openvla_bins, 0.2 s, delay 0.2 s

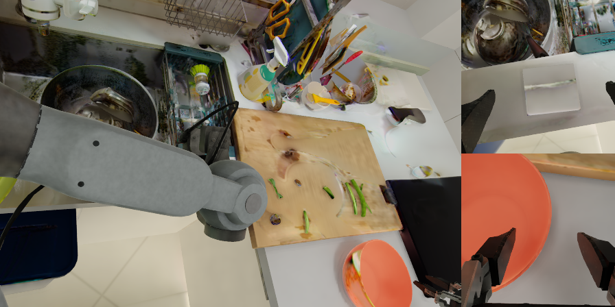R 528 349 893, -53 -18 83, 84 -6 53, 61. L -130 17 707, -45 -11 89, 88 9 46, 96. Camera 918, 47 -41 -78

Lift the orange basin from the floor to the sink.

128 129 128 128 128 128 153 120 132 138 128 128 128 243
